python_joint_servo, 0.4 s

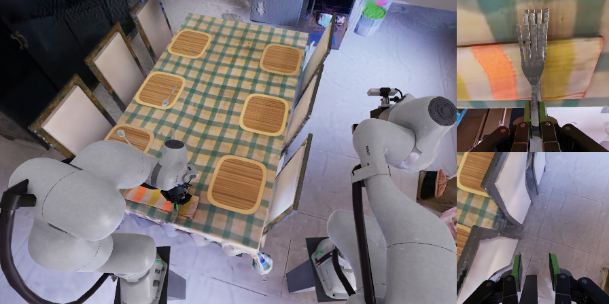R joints -23 -64 9 -160 19 123 -23, 347 -441 389, 48 0 -88, -1 -100 0, 39. L joints -5 -5 -23 -163 -6 137 -3, 234 259 49, -32 14 -94, -34 -94 -2, 11. Camera -157 43 1134, 51 -2 -86, -5 -100 -1
right.servo_j([-0.408, -1.113, 0.149, -2.792, 0.325, 2.143, -0.407])
right.gripper.move(0.039)
left.servo_j([-0.091, -0.092, -0.400, -2.839, -0.101, 2.394, -0.046])
left.gripper.move(0.011)

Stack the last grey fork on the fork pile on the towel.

right.gripper.move(0.040)
left.servo_j([-0.091, -0.047, -0.389, -2.812, -0.098, 2.395, -0.033])
left.gripper.move(0.000)
